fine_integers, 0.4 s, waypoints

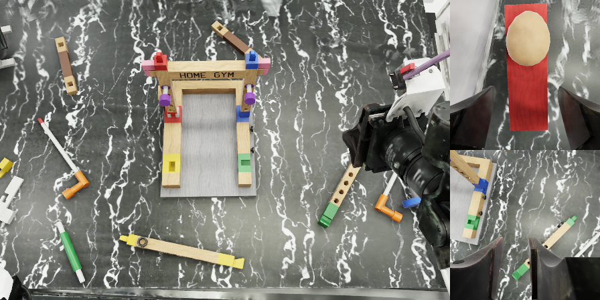R 310 -237 233, 78 27 -56, 26 -96 -10, 30. L 550 505 69, 66 20 -73, 30 -95 1, 73. Camera 61 -27 803, 34 0 -94, 4 -100 2
30958,-23736,23270,-25929,-2734,-13491,2954,55020,50465,6924,-27909,-4282,-11156,7326

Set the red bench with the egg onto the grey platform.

30951,-23736,23263,-25931,-2734,-13486,2906,55714,50651,7030,-27711,-4373,-11437,7465
